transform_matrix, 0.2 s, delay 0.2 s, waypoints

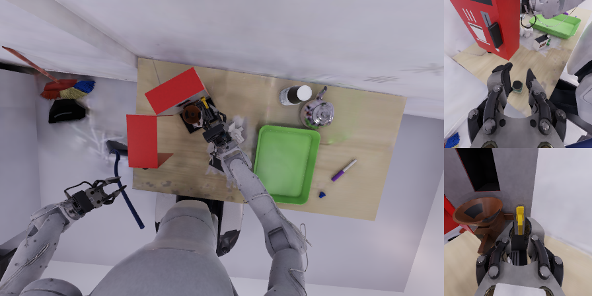R 448 -12 188, 84 55 0, 55 -84 -2, 19. L 138 271 221, 53 -79 -30, -83 -56 0, 24. Camera 435 -65 912, -18 -3 -98, 11 -99 1
right matrix: 0.008 0.550 0.835 0.448 -0.015 -0.835 0.550 -0.012 1.000 -0.017 0.001 0.188; gripper: 0.019
left matrix: 0.170 -0.832 0.529 0.138 -0.252 -0.555 -0.793 0.271 0.953 0.001 -0.304 0.221; gripper: 0.024

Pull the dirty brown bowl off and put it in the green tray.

right matrix: 0.008 0.547 0.837 0.428 -0.012 -0.837 0.547 -0.025 1.000 -0.014 0.000 0.188; gripper: 0.020
left matrix: 0.176 -0.828 0.532 0.139 -0.254 -0.560 -0.789 0.272 0.951 0.004 -0.309 0.221
